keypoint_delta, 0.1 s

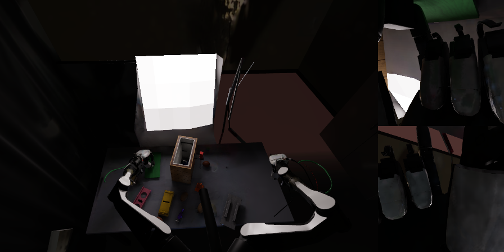R 527 969 509, 1 100 0, -28 0 -96, 66, tips 15 115 75, 16 25 82, 19 75 9, 38 72 0, 53 70 -9. L -255 1136 660, 71 71 4, -6 1 100, 23, tips 29 -98 68, 29 -49 71, 21 -77 4, 37 -74 -6, 52 -73 -17. Camera 1165, 1 74 67, 100 -1 0

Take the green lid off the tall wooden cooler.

R502498499497501496501501505t500500500i500500500 L498486498498502524501502478t499494501i500505501
